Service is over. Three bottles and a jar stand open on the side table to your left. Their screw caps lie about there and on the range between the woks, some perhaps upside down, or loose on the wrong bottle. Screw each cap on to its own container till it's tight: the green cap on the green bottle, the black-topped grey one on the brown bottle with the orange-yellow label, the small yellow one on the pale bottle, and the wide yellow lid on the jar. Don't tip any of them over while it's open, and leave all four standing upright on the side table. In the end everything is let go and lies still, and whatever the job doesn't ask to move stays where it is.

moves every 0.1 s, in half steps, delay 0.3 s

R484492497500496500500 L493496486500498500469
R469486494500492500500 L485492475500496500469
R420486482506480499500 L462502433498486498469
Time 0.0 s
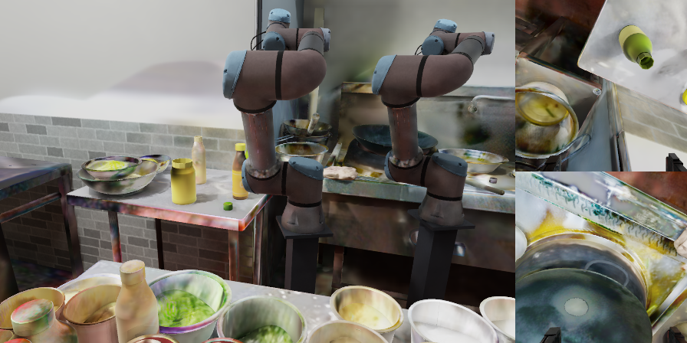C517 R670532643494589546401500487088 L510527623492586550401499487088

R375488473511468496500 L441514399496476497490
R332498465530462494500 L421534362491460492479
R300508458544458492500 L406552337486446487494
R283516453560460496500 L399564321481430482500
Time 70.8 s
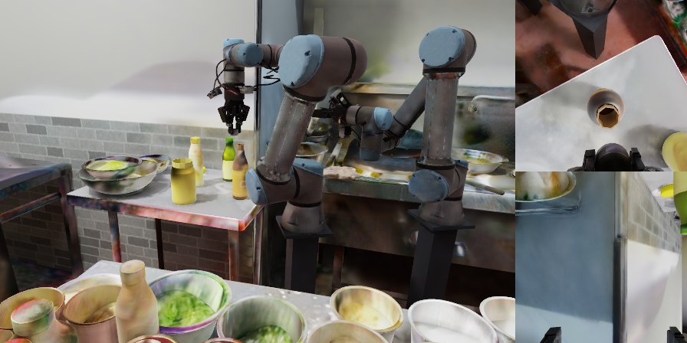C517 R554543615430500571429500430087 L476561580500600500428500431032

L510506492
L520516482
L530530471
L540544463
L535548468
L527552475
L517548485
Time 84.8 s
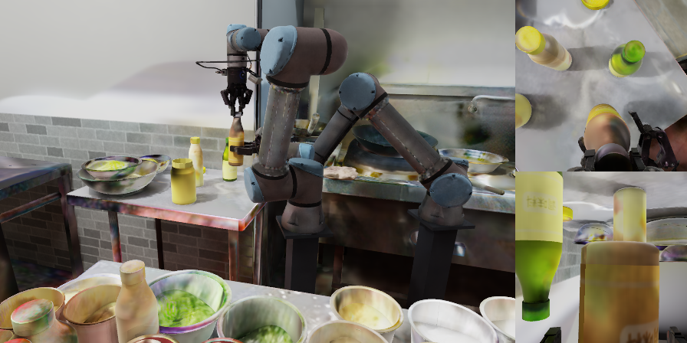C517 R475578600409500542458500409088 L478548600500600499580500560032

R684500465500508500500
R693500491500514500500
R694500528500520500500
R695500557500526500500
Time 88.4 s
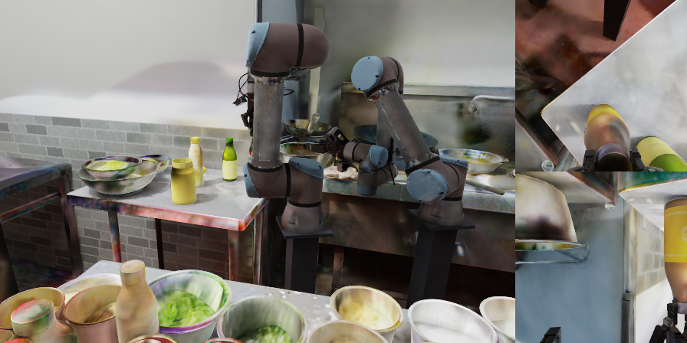C517 R556578618431500573427500431088 L497573628500600500415500447033

L500440498
L500444498
L500460498
L500474498
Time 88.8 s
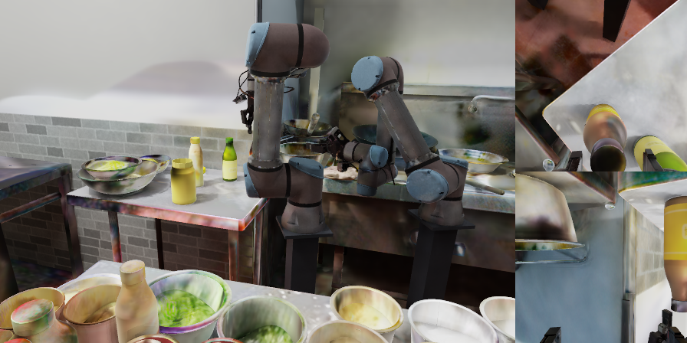C517 R556578618431500573427500431088 L497570628500600500415500447055

L500486498
L500492498
L500496498
hold
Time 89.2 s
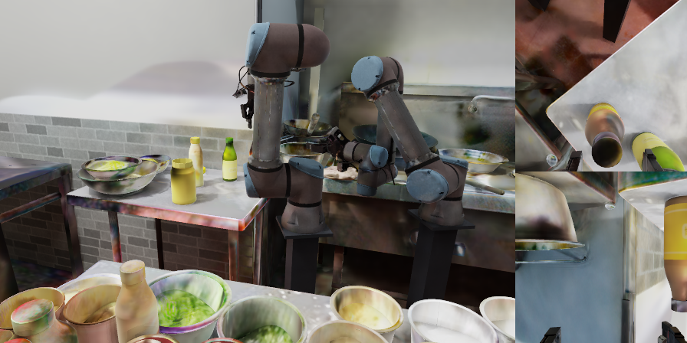C517 R556578618431500573427500431088 L497565628500600500415500447055

hold
hold
hold
L498488500500500500533
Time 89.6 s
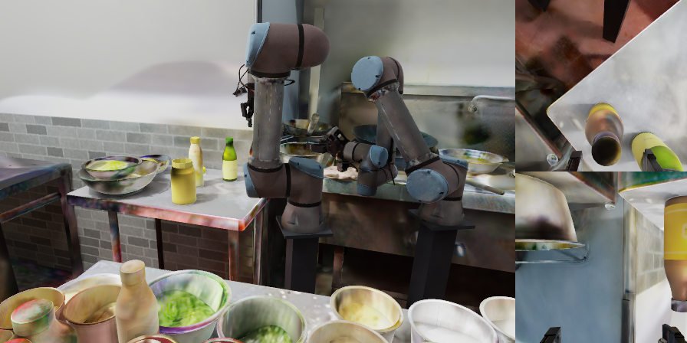C517 R556578618431500573427500431088 L497564628500600500415500447055

L496472499500498500533
L471452500500492500533
L449436500500486500533
L402462501500474500522
L363492501500464500507
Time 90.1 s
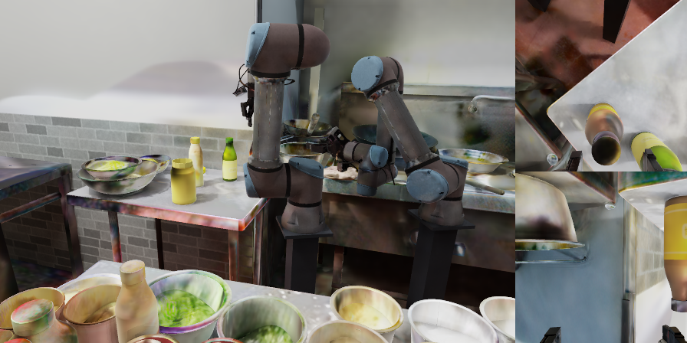C517 R556578618431500573427500431088 L497563628500600500415500447060

L334534506500458500500
L314564510500454500500
L307586527502472500500
L306600541504490501500
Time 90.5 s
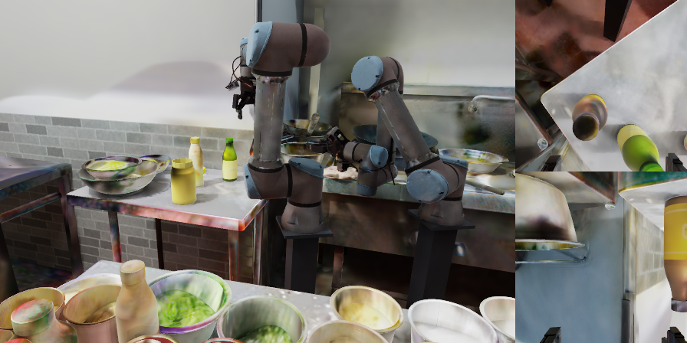C517 R556578618431500573427500431088 L487557628500600500421500439087

L312606565507516504500
L319608582511538504500
L331610603513554507500
L340612617515566509500
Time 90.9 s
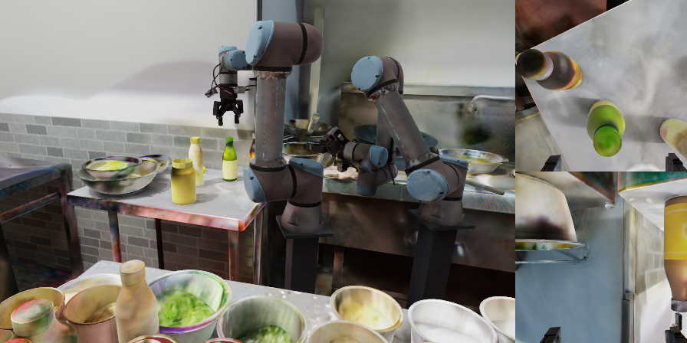C517 R556578618431500573427500431088 L464566631499600501429500429087

L354624622514566511500
L366636622514564511500
L393642599511546508500
L415644579507530505500
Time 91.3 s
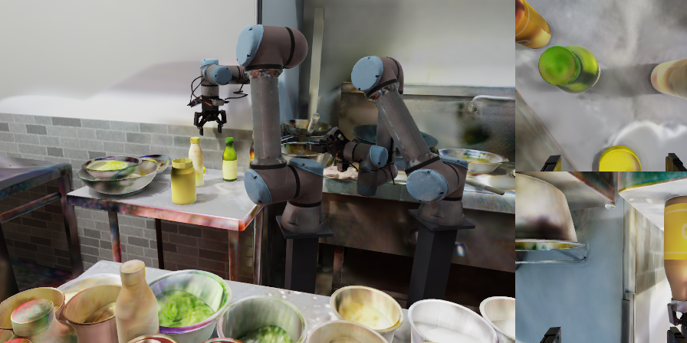C517 R556578618431500573427500431088 L444579643498600506417502445087

L445624552503516505500
L465600532502508502500
L480568517
L489544506
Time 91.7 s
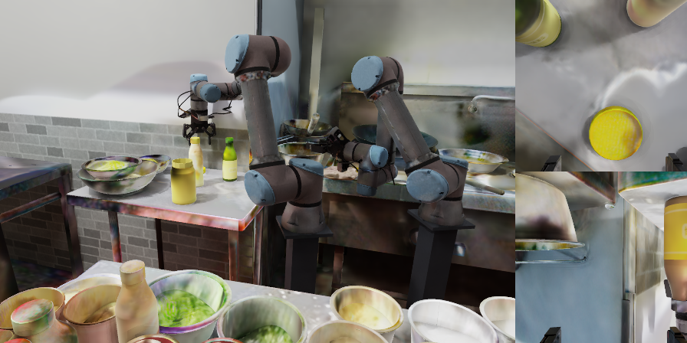C517 R556578618431500573427500431088 L430595656496599512407501463087

L494528501
L496516499
L498510498
hold
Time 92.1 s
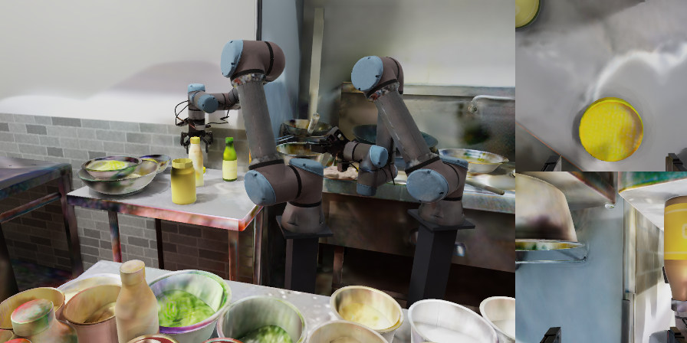C517 R556578618431500573427500431088 L427604659495599513406500466087

hold
hold
L502496500
L502496500
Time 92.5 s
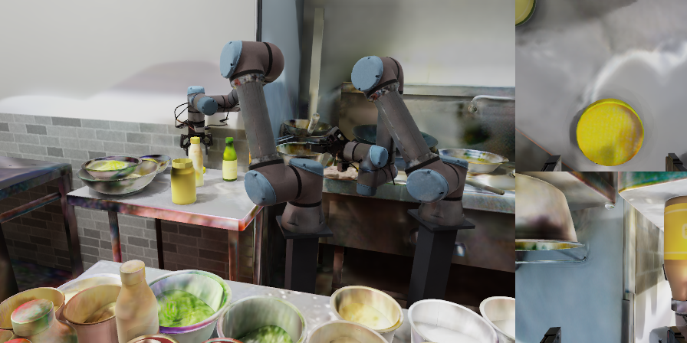C517 R556578618431500573427500431088 L427606659495599513406500466087

L502496500
L502496500
L500494502
L500494502
L500496502
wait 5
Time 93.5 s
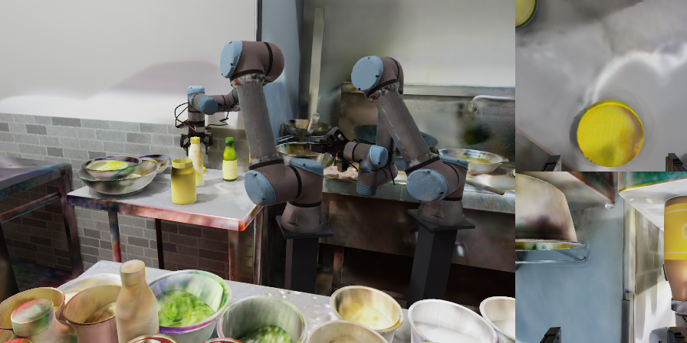C517 R556578618431500573427500431088 L427606658496599512406500466087

hold
L500514500
L500528500
L498554498
L499580496
L499588496
L499586496
L499580494
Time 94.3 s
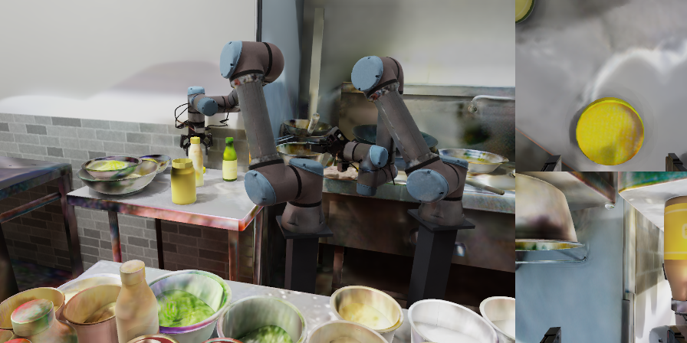C517 R556578618431500573427500431088 L427609659495599513406500466087

L501574494
L501566494
L501558496
L501542496
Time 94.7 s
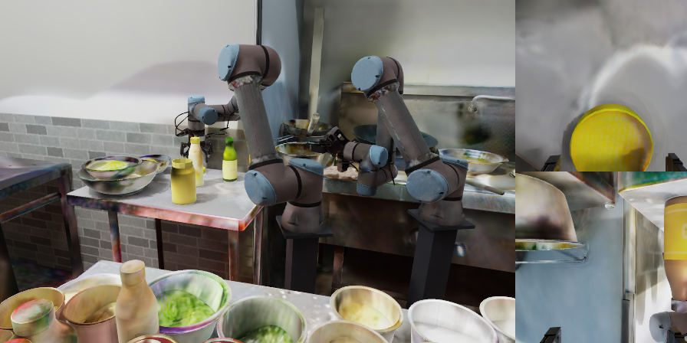C517 R556578618431500573427500431088 L426617659495599513406500466087

L501530496
L501520496
L501514494
L501510494498500500460
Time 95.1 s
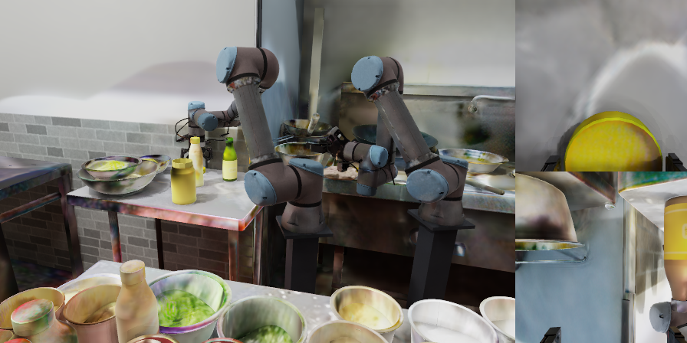C517 R556578618431500573427500431088 L426623659495599513406500466087

L501506496498500500460
L500502498498500500460
hold
L500498500500500500460
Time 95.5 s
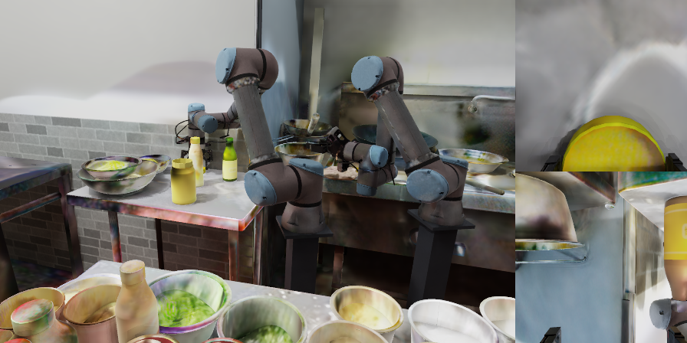C517 R556578618431500573427500431088 L426625659495599513406500466087

L500498500500500500460
R485500493500496500500 L500482500500500500460
R470498486500492498500 L500466500
R427496465516480479500 L500420498
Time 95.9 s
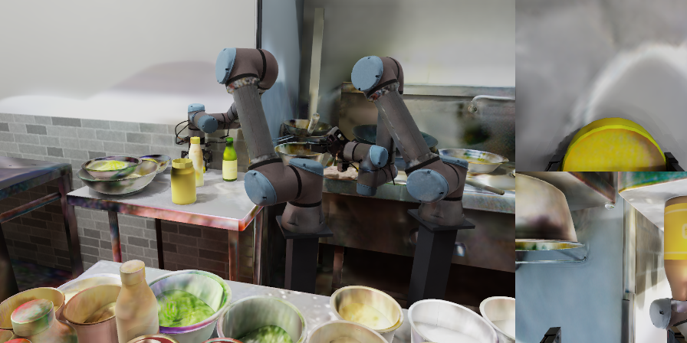C517 R556578618431500573427500431088 L426626658495599512406500466082

R390494448531466459500 L498374498
R368496437558456432500 L497330493
R357496431581446412500 L497300485502498500490
R357498429601442402500 L495284473
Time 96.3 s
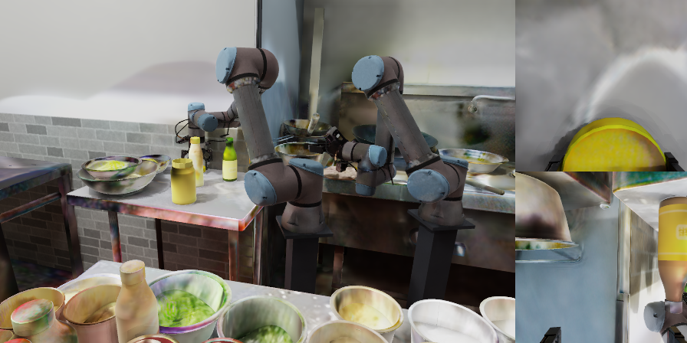C517 R551578616428501569431506428088 L427621658496599511406500466082

R359500429616438399500 L494274460502494500490
R363504428625434402500 L492276439502492500490
R365506430630430408500 L491280423502490500490
R367510431635428415500 L488298398502488500490
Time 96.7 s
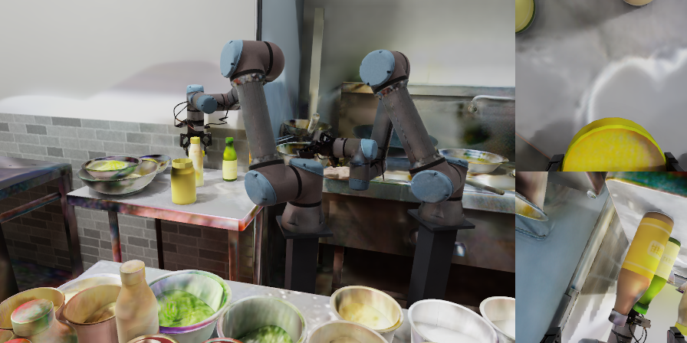C517 R536578609417508556453546424088 L426602656496599511406500465082

R367512431640424422500 L486316377502486500490
R367514429643420428500 L482352352502482500490
R367516429645418435500 L478382331502478502490
R367518429648414442500 L476422310502474502490
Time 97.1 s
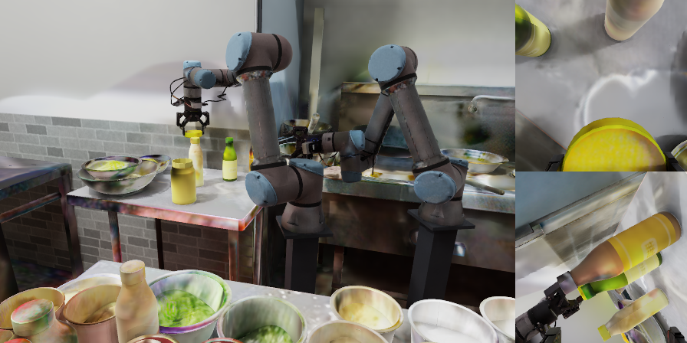C517 R520579601409519538499589455088 L425577647496599511408500462082

R367520429649410446500 L476454293502470502490
R367524429654408455500 L476484283502466500490
R366530427657406460500 L474504279502464500490
R360534423661406471500 L474528281502464500490
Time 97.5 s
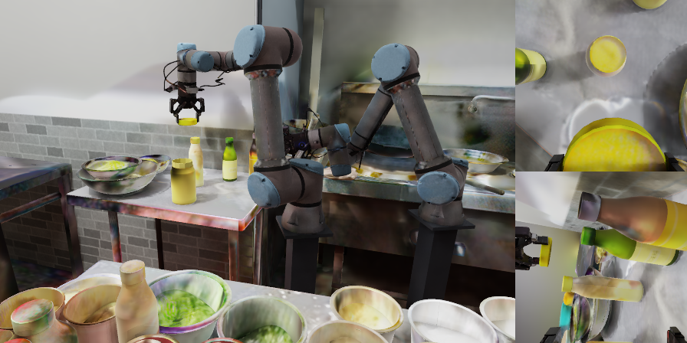C517 R503581592406529519533591523088 L422561625494599511412500453082

R355538420664406477500 L476546283502462500490
R340546413649412487500 L480566315500466500490
R327554407632420493500 L484582344500472500490
R329558407596436499500 L489580392500480502490
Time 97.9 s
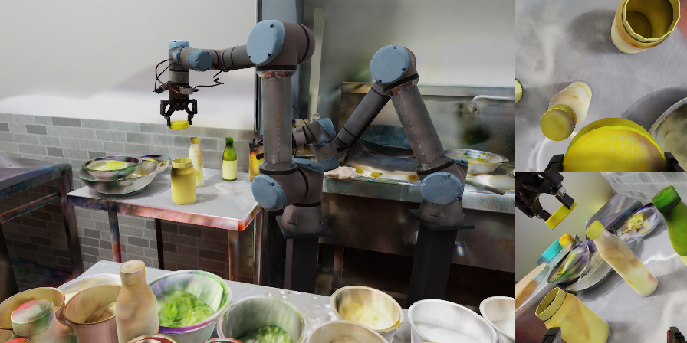C517 R490583586407536507528561574088 L419562602493599510419500442082

R340558411561454502500 L494572429502486502490
R376550428533470500500 L496548460502492502490
R405540444516482501500 L498528479
R440528464508490500500 L500512492
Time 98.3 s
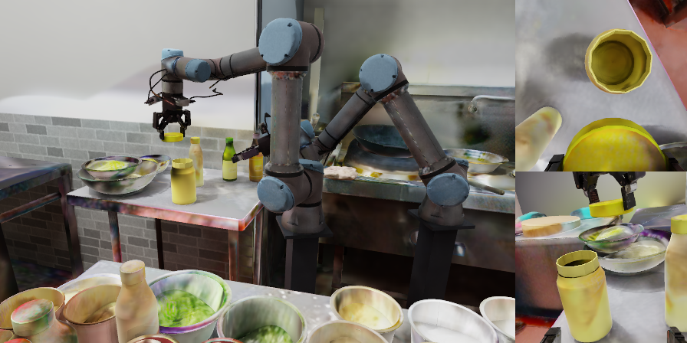C517 R470588576408539496500511599088 L416571582492599509427500432082

R463518479504494499500 L499504496
R480512488
R489508494
R495508497 L500496500
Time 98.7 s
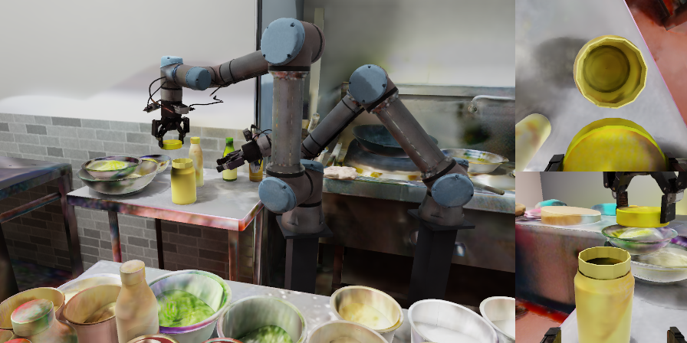C517 R458593569408539491491501600088 L416577578491599509428500430082

R496506497 L500496502
R498506500
hold
hold
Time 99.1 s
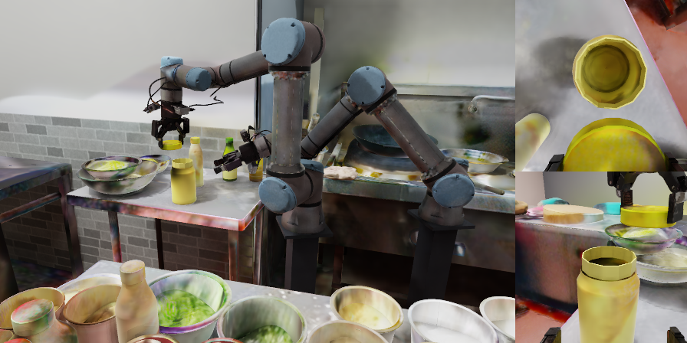C517 R456594567408539490489500599088 L416577578491599510429500430082

hold
hold
hold
hold
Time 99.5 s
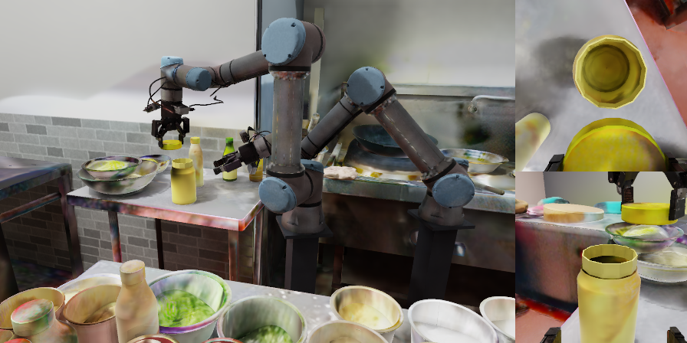C517 R456594567409539490489500599088 L416576578491599510429500430082

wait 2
L513506488
L523512476
L549524449
L570534426
L573540421
L572544423
L554546441
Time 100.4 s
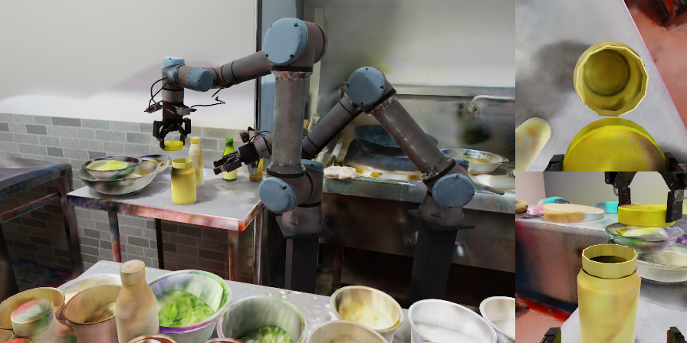C517 R456594567409539490489500599088 L419578575491599509428500430082

L539548459
L523544474
L513542486
L508534491
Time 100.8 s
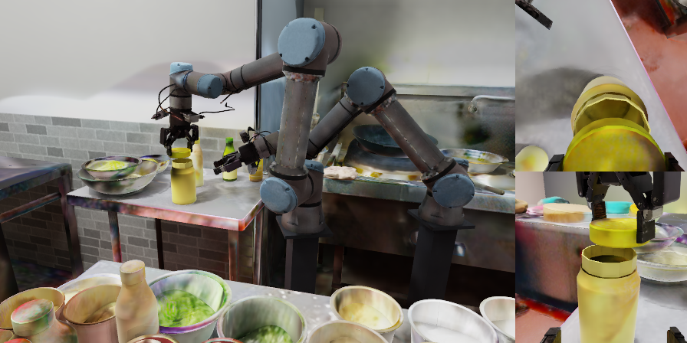C517 R456594567409539490489500599088 L427582567491599509428500430082

L505530495
L503524496
L502520498
L500514498
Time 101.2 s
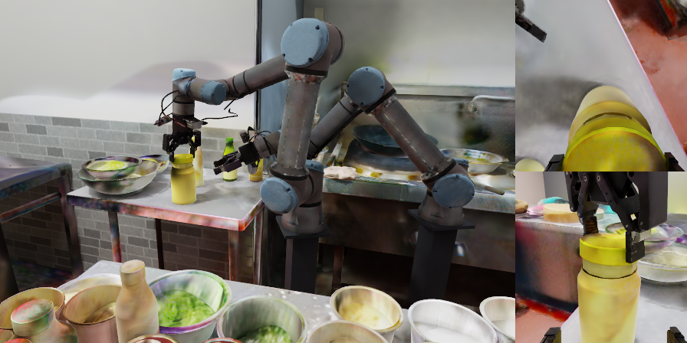C517 R456594567409539490489500599088 L429587565491599510428500430083

L500510498
L500508498
L502506498
L502506498
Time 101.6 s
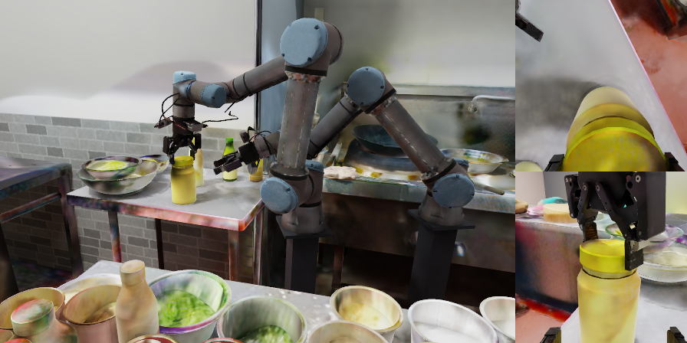C517 R456594567409539490489500599088 L429589565490599510428500430083

L502506498
L502504498
hold
hold
hold
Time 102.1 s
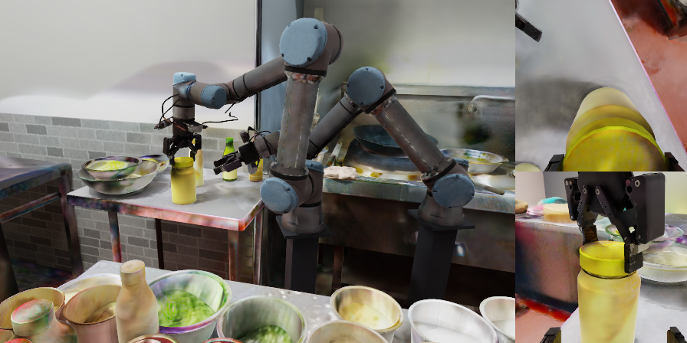C517 R456594567409539490489500599088 L429590565491599510428500430083

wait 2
R486506497500502500500
R473512495 L498496500
R443526491 L498496500500512500490
R419540488 L500496500500524500490
R419540488 L498496502500550500490
R425536489498498500500 L500498502500572500490
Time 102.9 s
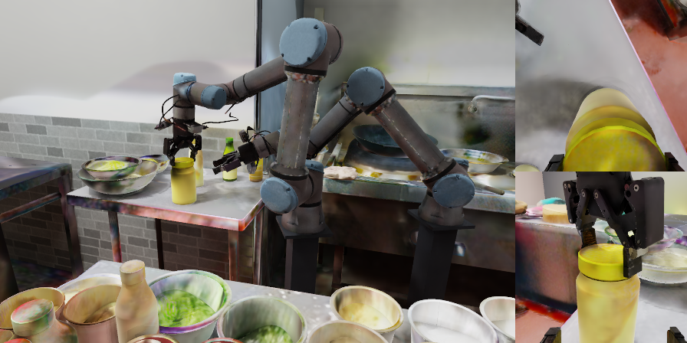C517 R454594567408539491490500599088 L429590565491599510428500430083

R449528492 L500500502500590500490
R466520495 L500500502500602500490
R482514497 L500500500500604500490
R491510496 L500500500500604500490
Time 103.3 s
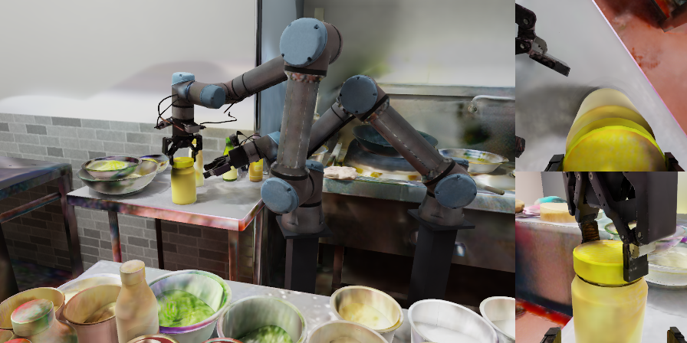C517 R445598566408539491490500599088 L429590565493599511417500444083

R496506497 L498502500500578500490
R498506498 L498506500500554500490
R498504498 L498508502500530500490
L498510502500516500490
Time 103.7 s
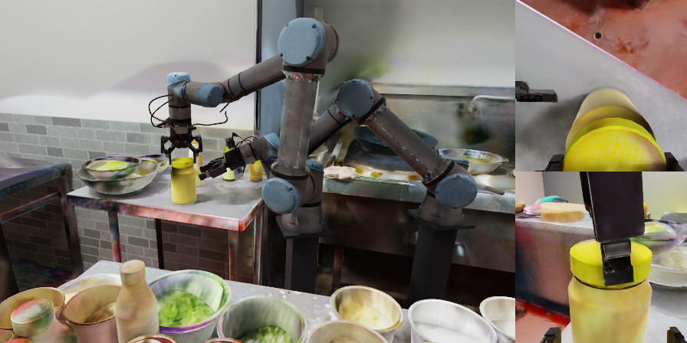C517 R442599566408539490489500599088 L429590565499599513401500488083

L500508502500508500490
L500506502
L500506500
L500506500
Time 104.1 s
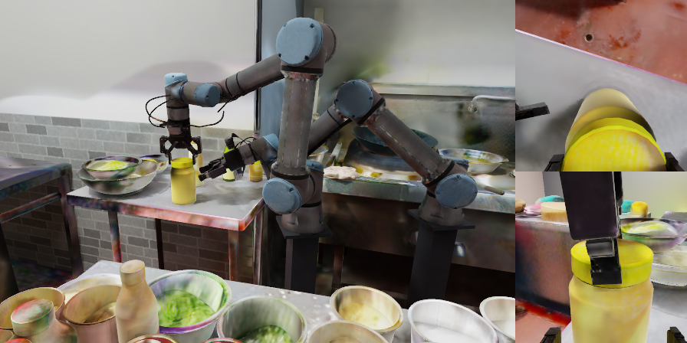C517 R442600566409539490489501599088 L429590565500599513400500500083

L500506500
L502506500
L502506498
L502504498
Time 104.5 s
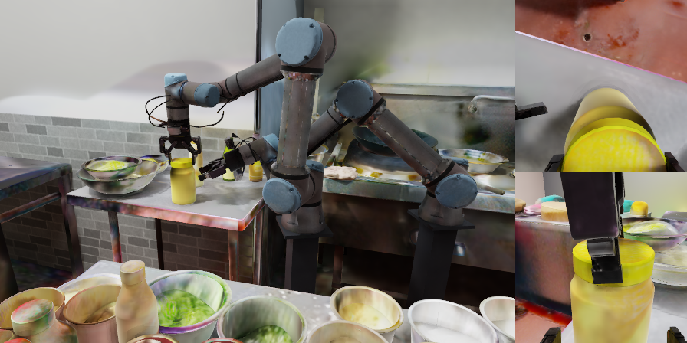C517 R442600566409539490489501599088 L429590565500599513400500502083

L502504498
L502504498
L502504498
L502504498
L502504498
R488506500
R474514499 L502502500
R458522496
R446530493
R446528493
R450526494
R464520495
R478514498
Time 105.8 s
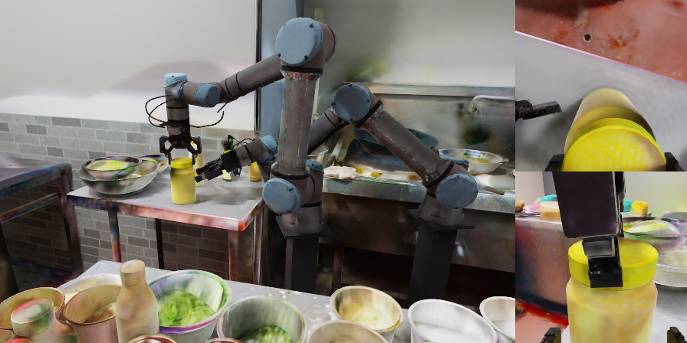C517 R438602565408539490489500599088 L429590565500599513400500502083

R488510498500500500460
R494506499500500500460
R496506497500500500460
R498504498
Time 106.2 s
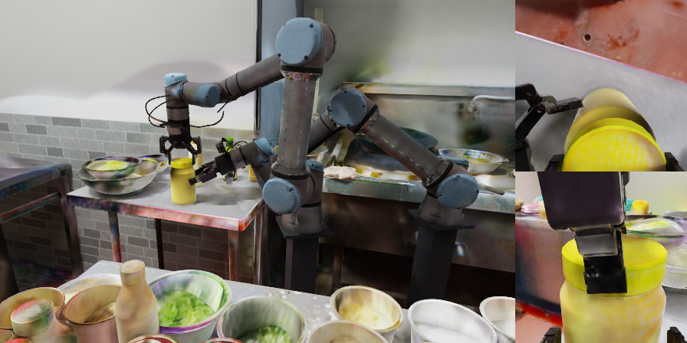C517 R433604565408539490489500599088 L429590565500599513400500502083

R498504500500500500460 L502502498500504500490
R498504500500500500460 L502502500500510500490
R500504500500500500460 L502502500500516500490
L502502500500520498490
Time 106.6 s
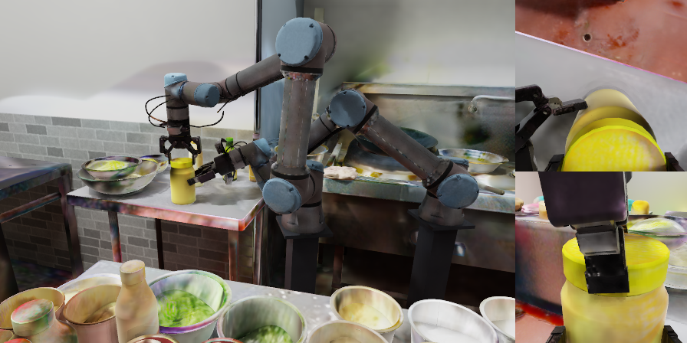C517 R433604565408539490489500599080 L429590565500599513400500502083

L502502500500522498490
L502502500500524498490
L502502500500526498490
L502500500500526500490
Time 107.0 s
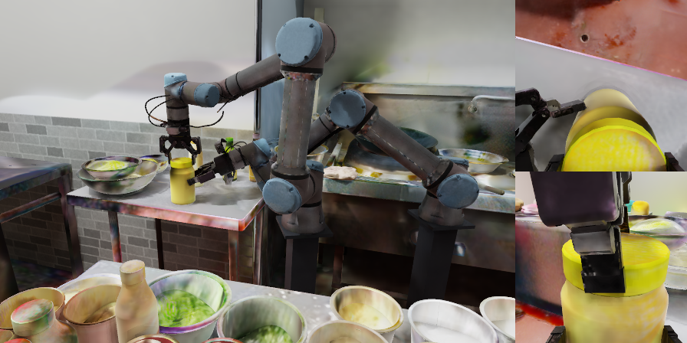C517 R433604565408539490489500599080 L429590565500599513400499507083

L504500501498540500490
L504498501498554500490
L504500499498572500490
L502500500500588500490
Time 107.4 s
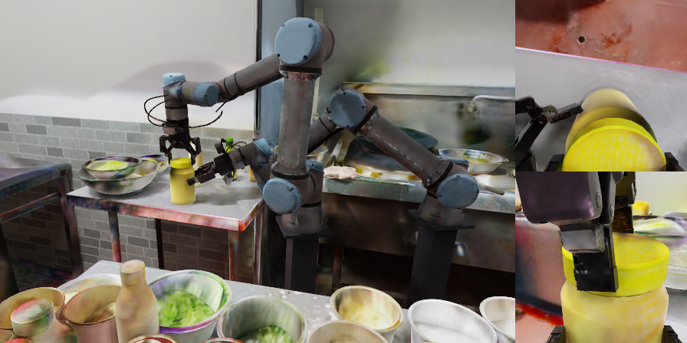C517 R433604565408539490489500599080 L429590565502599513402500518083

R500504500 L502500500500598498490
R500504500 L502500500500604498490
R500504500 L502500498500606498490
R500504500 L502500498500606500490
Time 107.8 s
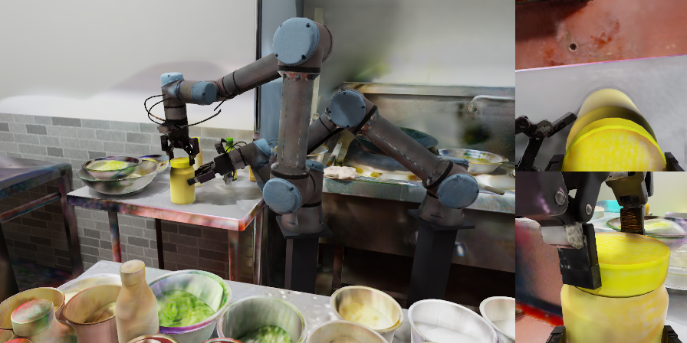C517 R433604565408538490489500599080 L429590565505599512410499544083

R500504500 L502502498500598500490
R500504500 L502502500500588500490
R500504500 L502502500498572500490
R502504500 L500502500498558500490
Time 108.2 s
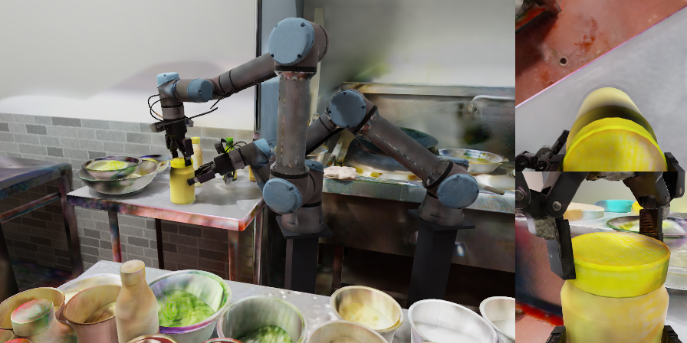C517 R433604565408539490489500599080 L429590565510599509437500578082

R502504500 L500502500498540500490
R502504500 L502504500500526498490
R502504500500500500514 L502504500500514498490
R502504500500500500508 L502504500500508498490
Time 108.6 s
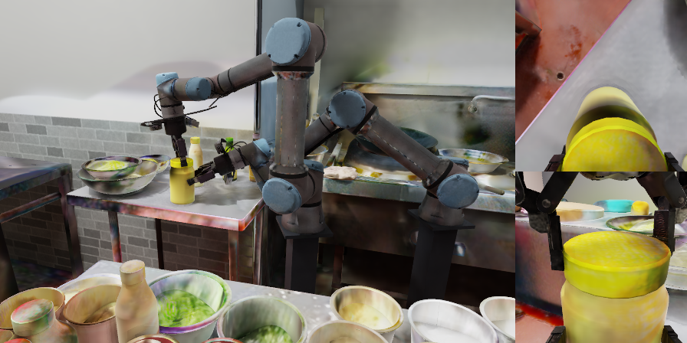C517 R433604565408539490489500599080 L429590565512599505465500594083

R502504500500500500508 L502504500498504498514
R502504500500500500508 L502504500498502500505
R514496501500500498508 L500504500498500500505
R528486503 L500504500498500500505
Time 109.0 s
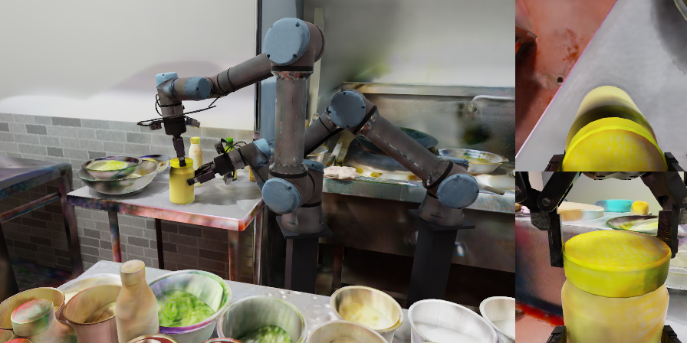C517 R433604565408539490489500599080 L429590565512599504473500596082

R562464506 L500486498500500500505
R591436512 L500466500
R622420514 L500418500
R642410516 L500374502
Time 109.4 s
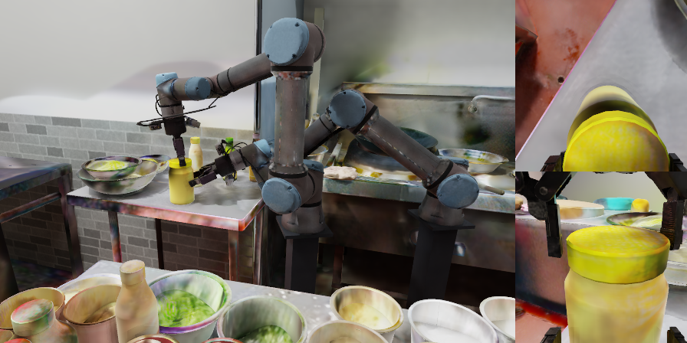C517 R434605565409539490489500599087 L429590565513599503473500596088

R644410516 L500346500
R640412515 L500332500
R614428512 L500354500
R590442510 L500382500
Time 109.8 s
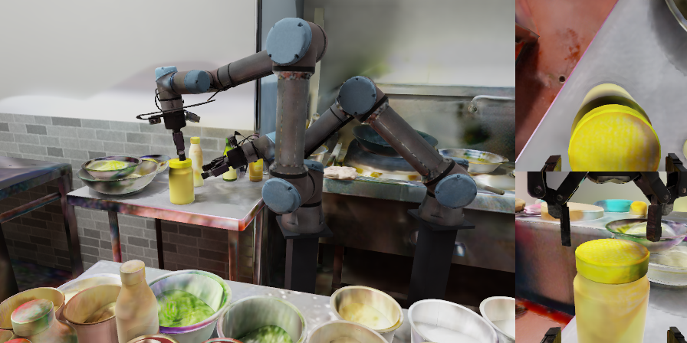C517 R447597566409540490490500599087 L429583565513599503473500596087

R558460505 L500420500
R536474503 L500450500
R520482502 L500472500
R510488500 L500484500
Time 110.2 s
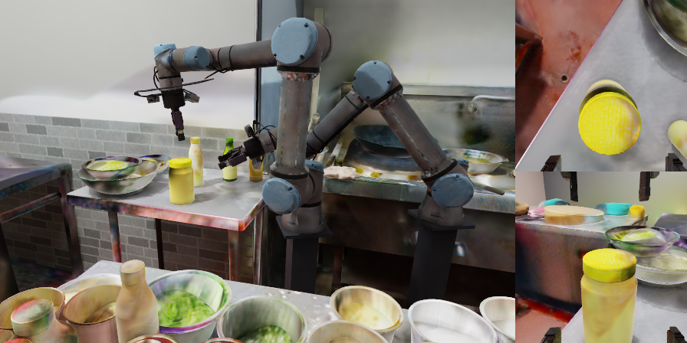C517 R461589568409540490490500599087 L429565565513599503473500596087

R504490501 L500490500
R502492500 L500494500
R502494500
R500496500
